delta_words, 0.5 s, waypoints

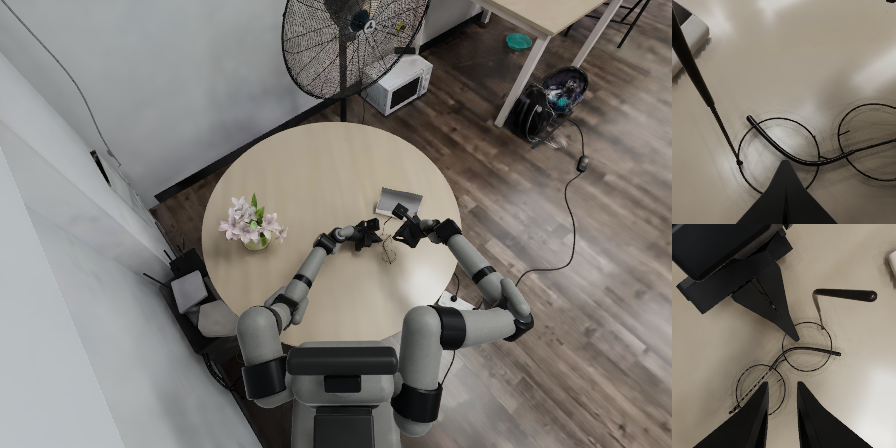R 187 1102 564, -57 79 21, 54 17 83, 17. L 135 1186 590, 86 51 3, 3 1 -100, 0. Camera 1201, -2 87 49, 100 2 0

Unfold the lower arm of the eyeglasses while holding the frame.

R right 2 down 24 near 20 tipnear 8 cw 20 tipleft 5 close 1 L down 2 near 2 tipnear 1
